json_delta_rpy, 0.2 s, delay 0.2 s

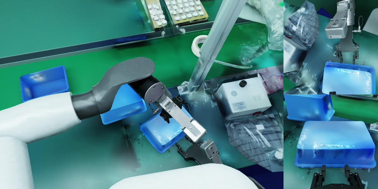R 252 -175 20, 83 38 -41, 41 -91 0, 43. L 325 -146 177, -7 -45 -89, -47 80 -37, 0. Camera 107 28 833, 43 -10 -90, -22 -97 0

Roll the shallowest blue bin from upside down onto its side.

{"right": {"grip": 0.63}, "left": {"position": {"x": 35.8, "y": 2.7, "z": -31.5}, "rotation": {"roll": -1.5, "pitch": -0.7, "yaw": -0.1}}}
